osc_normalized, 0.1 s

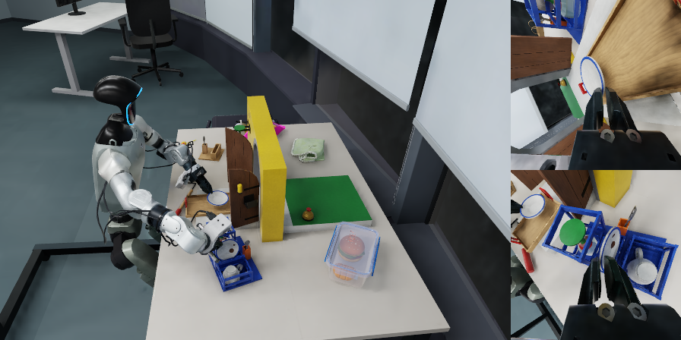R 317 -314 97, 37 59 -72, 62 -73 -28, 5. L 283 -31 79, 56 -49 -66, -50 44 -75, 5. Camera 367 -1108 909, 6 82 -57, 100 -8 0

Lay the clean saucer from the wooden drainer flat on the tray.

[0.001, 0.001, -0.012, 0.000, 0.000, 0.000, 1.00, 0.000, 0.000, 0.000, 0.000, 0.000, 0.000, 1.00]
